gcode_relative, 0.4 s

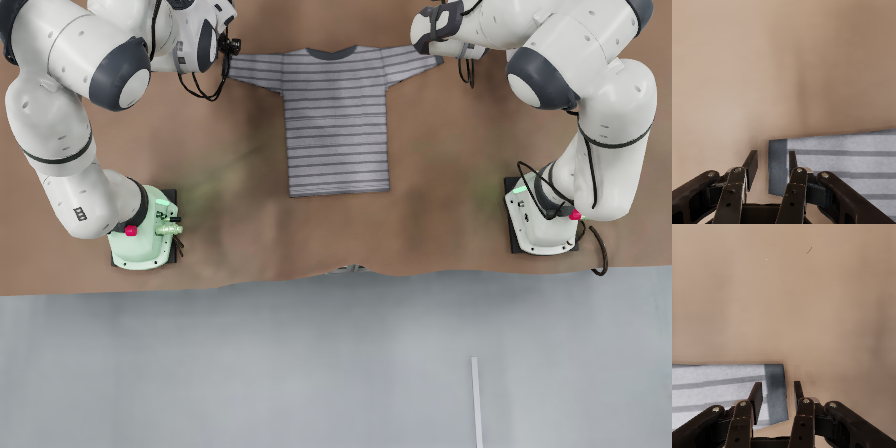R 443 -296 32, 16 5 -99, 11 -99 -3, 37. L 439 310 36, 17 -3 -99, -11 -99 2, 36. Camera -287 13 1303, 18 0 -98, -4 -100 -1

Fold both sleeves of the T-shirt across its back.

T1 G91 G1 X-0.3 Y0.4 Z-2.1 A-0.2 B0.0 C0.0 S36.3
T2 G91 G1 X0.1 Y-0.3 Z-1.7 A0.0 B0.0 C0.0 S35.6
